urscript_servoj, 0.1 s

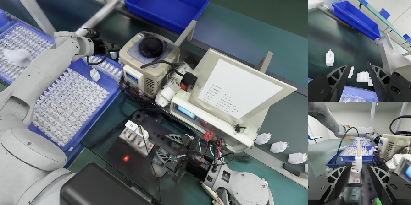R joints -105 -44 80 -135 27 20 57, 217 26 231, 0 97 -26, 100 0 0, 50. L joints 89 -30 -91 -80 -90 42 1, 525 464 129, 76 -20 -62, 17 -86 48, 43. Camera 120 -14 763, 36 23 -91, 54 -84 0
servoj([-1.8262, -0.7672, 1.3896, -2.3570, 0.4691, 0.3485, 0.9980]) # right
rq_move(101) # right
servoj([1.5490, -0.5157, -1.5929, -1.4006, -1.5774, 0.7307, 0.0187]) # left
rq_move(122) # left

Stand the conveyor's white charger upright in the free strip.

servoj([1.3404, -0.4866, -1.3839, -1.3710, -1.6495, 0.7824, 0.2173]) # left
rq_move(119) # left
